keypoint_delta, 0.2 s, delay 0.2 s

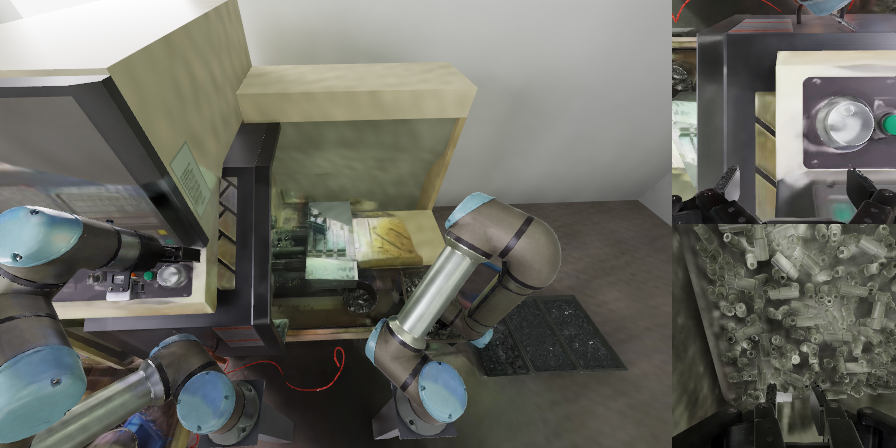R 404 1122 395, -2 96 -27, 99 -1 -10, 30. L -381 504 352, 0 87 49, -100 1 -2, 87. Camera 1266, -1 74 68, 100 1 0

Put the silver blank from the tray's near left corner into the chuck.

R494500484506505521497505521 L500500500496500500505500500
